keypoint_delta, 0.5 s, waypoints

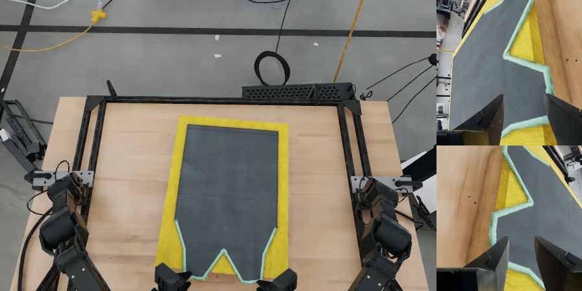R 109 886 23, -63 52 57, -4 -76 65, 20. L -78 893 39, 64 51 58, -10 80 -59, 33. Camera 1040, 0 91 42, 100 0 0

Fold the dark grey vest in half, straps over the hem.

R502458509500506488508522491 L463462498507507481505505494
